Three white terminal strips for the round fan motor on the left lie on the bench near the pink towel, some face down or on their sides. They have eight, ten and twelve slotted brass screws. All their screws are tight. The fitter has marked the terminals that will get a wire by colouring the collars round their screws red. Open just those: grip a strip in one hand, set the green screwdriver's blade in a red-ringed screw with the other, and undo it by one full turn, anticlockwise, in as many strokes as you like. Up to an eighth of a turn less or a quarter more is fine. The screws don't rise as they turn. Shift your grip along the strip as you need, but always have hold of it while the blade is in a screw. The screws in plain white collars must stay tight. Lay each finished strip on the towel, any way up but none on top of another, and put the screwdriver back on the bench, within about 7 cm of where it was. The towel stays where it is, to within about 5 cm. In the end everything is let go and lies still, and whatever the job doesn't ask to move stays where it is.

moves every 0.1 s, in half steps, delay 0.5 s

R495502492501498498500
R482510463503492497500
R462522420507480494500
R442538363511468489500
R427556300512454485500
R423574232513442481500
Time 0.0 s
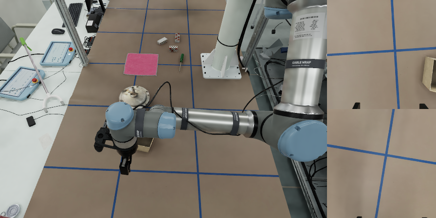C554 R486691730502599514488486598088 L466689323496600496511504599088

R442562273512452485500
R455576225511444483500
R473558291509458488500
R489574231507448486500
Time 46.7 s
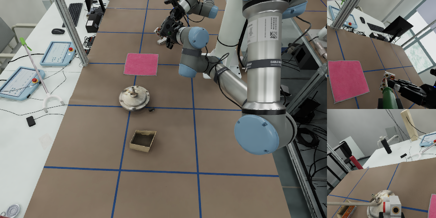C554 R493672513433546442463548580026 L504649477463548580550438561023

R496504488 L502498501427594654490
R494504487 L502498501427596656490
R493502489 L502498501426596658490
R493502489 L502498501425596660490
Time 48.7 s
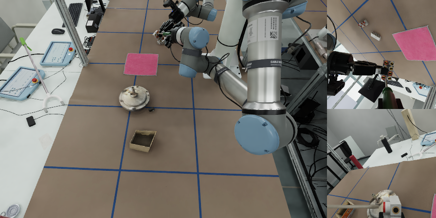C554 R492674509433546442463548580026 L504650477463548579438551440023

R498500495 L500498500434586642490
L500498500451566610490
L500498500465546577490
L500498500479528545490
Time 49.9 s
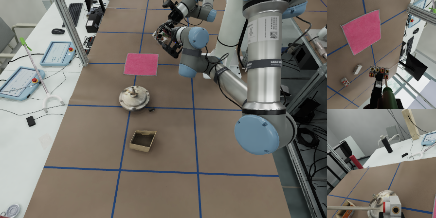C554 R491674508433546441463548580026 L504650477463548579427432507023

hold
R503498499
R503498497
R504496495
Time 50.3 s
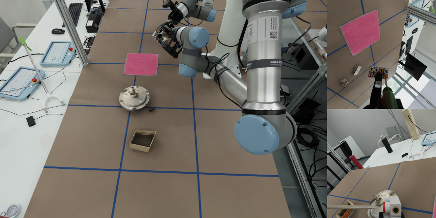C554 R491674508433546441463548580026 L504649477462548579428431508023

R505496493
R505494491
R505494491
R505494491
R505494491
R505496491
R505496491
R505496493
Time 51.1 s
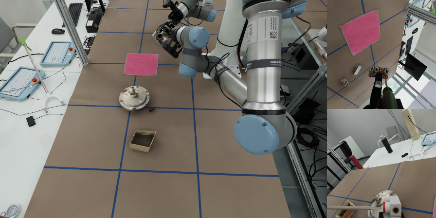C554 R491674508433546442463548580026 L504649477463548579428431507023

R504498495
R504498495
R503498497
R503498497
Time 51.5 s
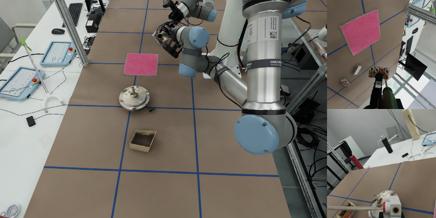C554 R491674507433546442463548580026 L504649477463548579428431508023

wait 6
L500500500518478464490
L500500500533458429490
R502500501 L500500500549438397490
L501500498560424375490
L500500500564418362490
L500500500567414356490
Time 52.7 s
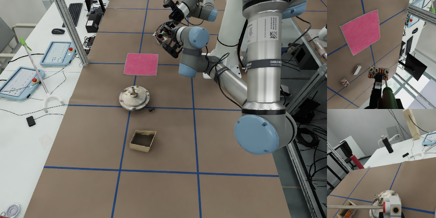C554 R492673506433546442463548580026 L504649477463548579427432507023

L500502500568412352490
L500502500569410349490
L500502500573406346490
L500502500573404344490
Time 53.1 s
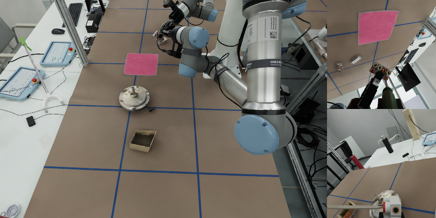C554 R492673506433545442463548580026 L504649477463548579409463479023

L500500500575402340490
L502500501576400336490
L502500501577400333490
L502500501580398331490
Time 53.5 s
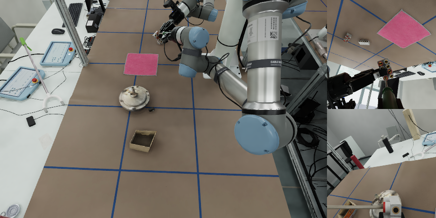C554 R492673506433546441463548580026 L504649477463548579418524447023

L502500501581396328490
L502500501583394324490
L502500501584392320490
L502500501586390316490
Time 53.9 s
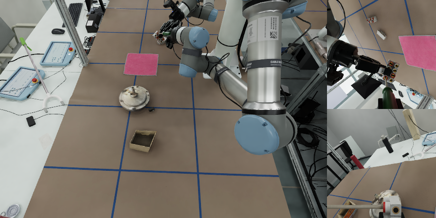C554 R492673506433546442463548580026 L504649477463548579467573440023

L502500501586388314490
L502498501590386311490
L502498501591384308490
L502498501592382304490
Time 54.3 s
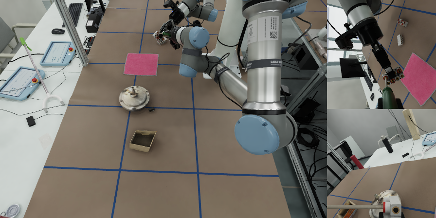C554 R492673506433546442463548580026 L504649477463548579531587462023

L502498501593380302490
L502498501595378298490
L502498501596376295490
L502498501599374292490
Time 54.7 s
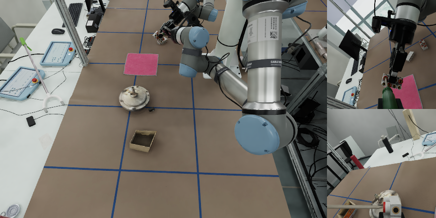C554 R492673506433546442463548580026 L504649477463548579581559502023

L502498501601372288490
L502498501601370286490
L500500500603368282490
L500500500604366278490
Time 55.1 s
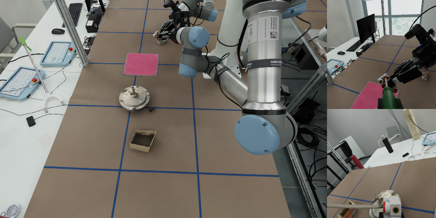C554 R492673506433546442463548580026 L504649477463548579591503541023

L500500500606364275490
L500500500607362271490
L500500500610360268490
L500500500611358266490
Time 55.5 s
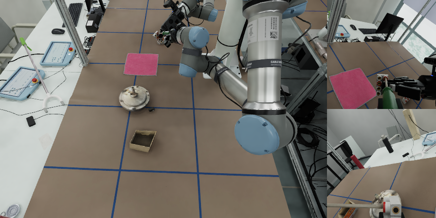C554 R492673506433546441463548580026 L504649477463548579558445560023

L500500500612356262490
L500500500614354259490
L500500500599374292490
L502500501584394322490
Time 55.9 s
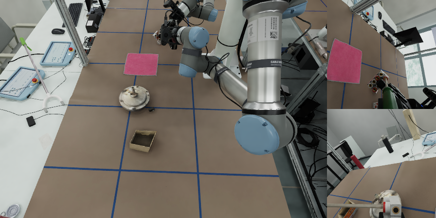C554 R492673506433546441463548580026 L504649477463548579497414551023

L502500501569412355490
L502500501553432387490
L502500501539452418490
L502500501523470449490
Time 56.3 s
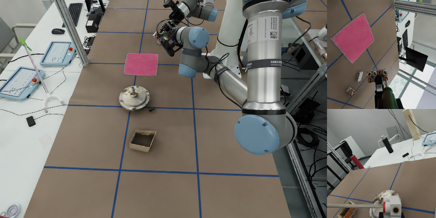C554 R492673506433545442463548580026 L504649477462548579438424517023

L502500501512484473490
L502500501507492488490
L502500501502496494490
hold
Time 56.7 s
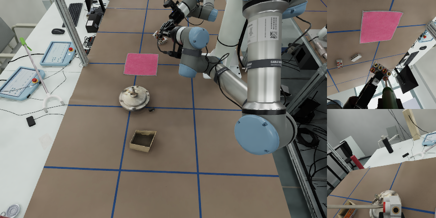C554 R492673506433545442463548580026 L504649477462548579408467476023

hold
hold
hold
hold
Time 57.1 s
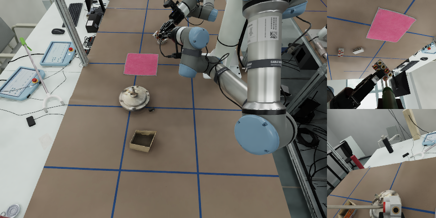C554 R492673506433546441463548580026 L504649477463548579407484466023

hold
R498504506 L500500500496508511490
R497506509 L500500500490514522490
R493508512 L500500500487518529490
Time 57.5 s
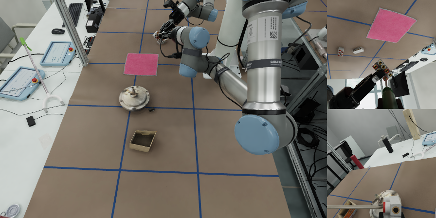C554 R492673506433546441463548580026 L504649477462548579408486465023

R493508514 L498500499486520531490
R493508512 L498500499485520535490
R494506511 L498500499485522535490
R497504507 L498500499471538562490
R498502506 L498500499458554589490
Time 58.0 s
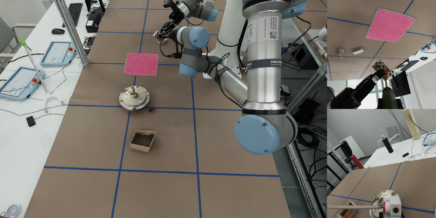C554 R492673506433546441463548580026 L504649477462548579407481467023

R504498512 L498500499447568613490
R511494521 L496500499440576627490
R512492519 L496500500453562604490
R516490525 L496500500449564607490
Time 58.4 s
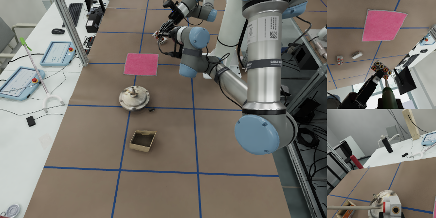C554 R491674508433546441463548580026 L504649477463548579409466477023

R522490527 L497500501447568613490
R514484525 L498500499443576624490
R507480522 L498500499437582634490
R496476516 L498500499435584640490
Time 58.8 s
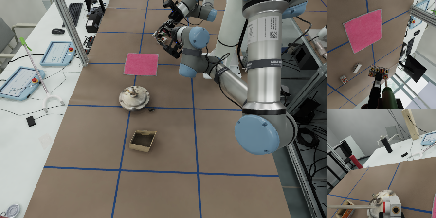C554 R491674509433546442463548580026 L504649477463548579429430509023

R489474513 L498500499433586644490
R481472510 L496500499432588648490
R479472509 L498500499431590649490
R478472507 L498500499428592652490
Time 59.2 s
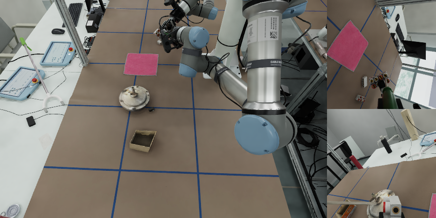C554 R493673512433546442463548580026 L504649477463548579475412541023

R479472505 L500500500427594654490
R480472503 L500500500426594658490
R482472504 L500500500425596660490
R482474502 L500500500424598664490
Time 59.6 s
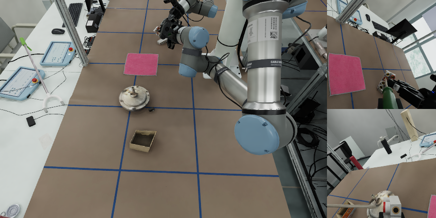C554 R492670514433546442463548580026 L504649477463548580539430560023

R482474502 L500500500423600666490
R485478501 L500500500422602669490
R485482499 L498500499419604671490
R487488495 L498500499419604672490
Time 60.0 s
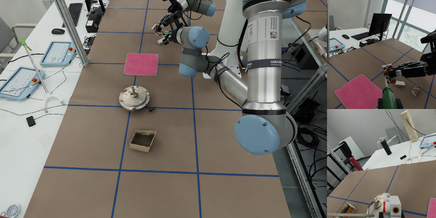C554 R490668515433546442463548580026 L504649477463548579584482550023

R486494491 L498500499418606674490
R491496490 L498500499433586644490
R492500488 L498500499433588646490
R492502488 L498500499434586642490
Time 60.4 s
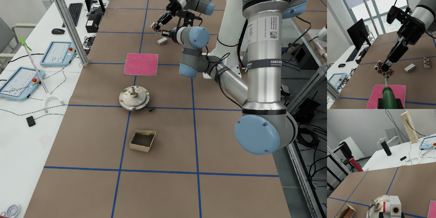C554 R488665515433546442463548580026 L504649477463548579589542516023

R493500489 L498500499446570616490
R493502489 L498502499447568613490
R493500489 L498502499449564607490
R495500492 L498502499455558598490
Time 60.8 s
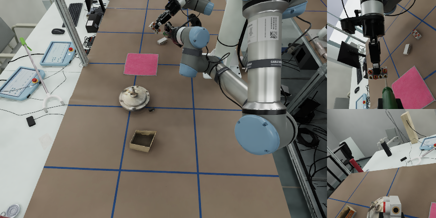C554 R486664515433546442463548580026 L504649477463548579551582474023

R495500492 L498500499455558596490
R495500492 L498500499457556593490
R495500492 L498502499458554589490
R495500492 L498502499467542571490
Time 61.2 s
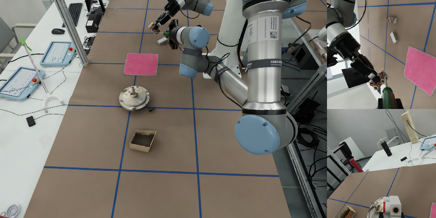C554 R485665513433546442463548580026 L504649477463548579493584446023

R495500492 L498500499466544573490
R496500492 L498500499466544575490
R496500492 L498500499463548582490
R496500494 L498500499468540567490
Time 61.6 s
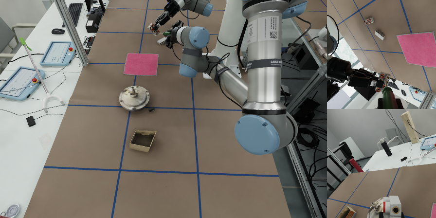C554 R485665513433546442463548580026 L504649477463548579449560439023

R496500494 L498500499466544573490
R496500492 L498502499462548578490
R496500492 L498502499461550582490
R496500492 L498502499457556593490
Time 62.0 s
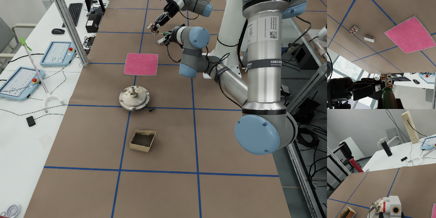C554 R484665512433546442463548580026 L504649477463548579423531445023

R495500492 L496502499453560602490
R496498492 L498500499456556595490
R496498494 L497500501452564606490
R498498495 L497500501446570616490
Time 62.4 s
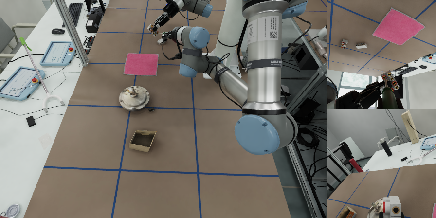C554 R484666511433546442463548580026 L504649477463548579409497459023

R499498497 L498500499457556593490
L498500499468540567490
L496502499482522538490
L496502499491510518490
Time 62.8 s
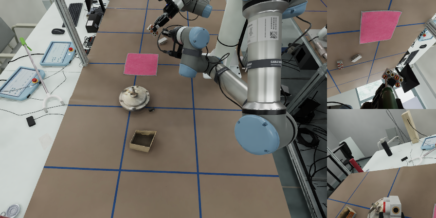C554 R483666510433546442463548580026 L504649477463548579412455486023

L498500499495504509490
hold
hold
hold
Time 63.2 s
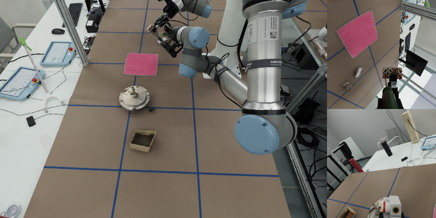C554 R483666510433546442463548580026 L504649477463548580436425516023

hold
hold
hold
R499500497
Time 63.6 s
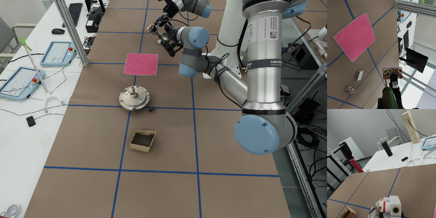C554 R483666510433546441463548580026 L504649477463548579442421520023

R500500496
R500498494
R500498494
R500498494
R502498494
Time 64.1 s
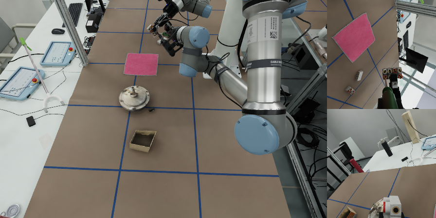C554 R483666510433546441463548580026 L504649477462548579442421520023

R503498493
R505498493
R505498493
R505498491
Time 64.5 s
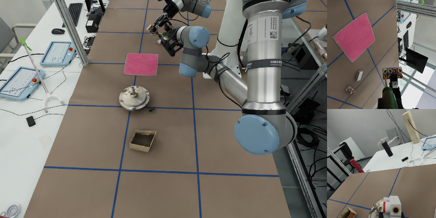C554 R483665509433545441463548579026 L504649477462548579441422520023

R505498491
R505498491
R505500493
R504500495
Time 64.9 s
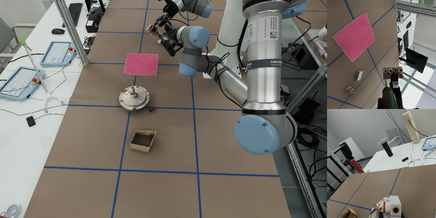C554 R483665509433545441463548580026 L504649477462548579441422520023

R503500497
hold
hold
L498502499518480464490
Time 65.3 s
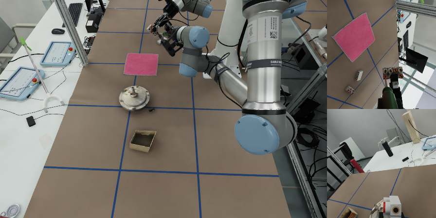C554 R483664508433545442463548580026 L504649477462548579442421520023

R503500499 L498502499535458430490
R504498500 L498500499550438395490
R504498501 L499500502560424375490
R502496501 L499498502564416362490
R502496501 L499498502568412357490
R502496501 L499498502570410353490
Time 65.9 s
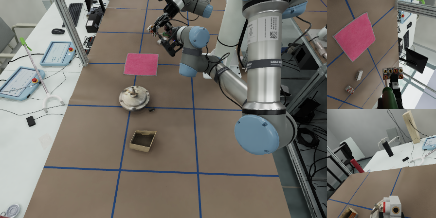C554 R484664507433546442463548580026 L504649477463548579438424517023

L501498503571408349490
L502498501572408348490
L502500501573406344490
L502500501575404340490
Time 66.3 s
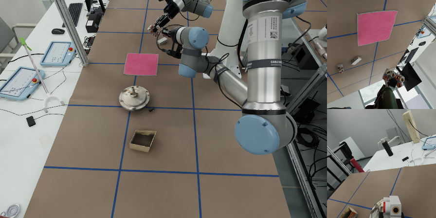C554 R484665507433546442463548580026 L504650477463548579410461482023

L502500501576402336490
L502500501579400333490
L502498501580398331490
L502498501581396328490
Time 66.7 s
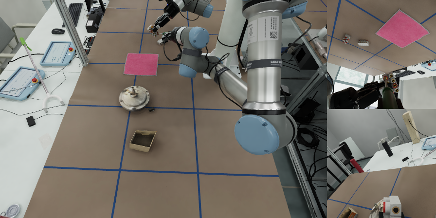C554 R484664508433546442463548580026 L504650477463548579417521448023

L501498503583394324490
L501498503584392320490
L501498503586390316490
L501498503586388314490
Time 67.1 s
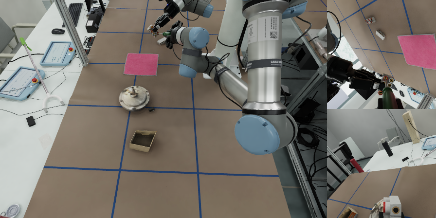C554 R484664508433546442463548580026 L504650477463548579464571440023

L501498503588386311490
L501498503591384308490
L501498503592382304490
L501498503593380302490
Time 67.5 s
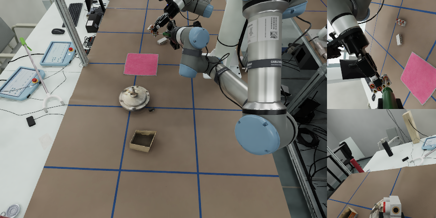C554 R484664508433546442463548580026 L504650477463548579529587460023

L502498501595378298490
L502498501596376295490
L502498501597374291490
L502498501601372288490
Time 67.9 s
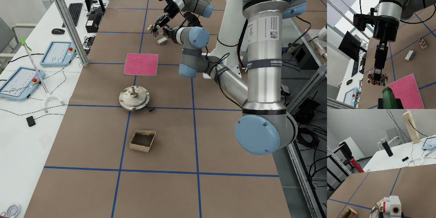C554 R484664508433546442463548580026 L504650477463548579579561500023

L501498503601370286490
L499498502603368282490
L499498502604366278490
L499498502606364275490
